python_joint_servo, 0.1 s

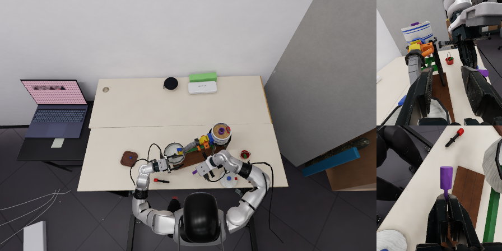R joints -88 -59 63 -16 38 23 66, 238 -10 157, -12 59 -80, 83 51 25, 3. L joints -22 44 9 -18 -41 19 -66, 268 78 220, 24 -97 0, -94 -23 -24, 36. Camera 20 39 1116, 44 0 -90, -2 -100 -1
right.servo_j([-1.543, -1.024, 1.098, -0.280, 0.658, 0.396, 1.145])
right.gripper.move(0.003)
left.servo_j([-0.388, 0.766, 0.158, -0.306, -0.722, 0.333, -1.150])
left.gripper.move(0.036)

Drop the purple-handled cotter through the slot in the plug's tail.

right.servo_j([-1.544, -1.021, 1.027, -0.215, 0.755, 0.419, 1.100])
right.gripper.move(0.000)
left.servo_j([-0.387, 0.766, 0.159, -0.308, -0.722, 0.333, -1.149])
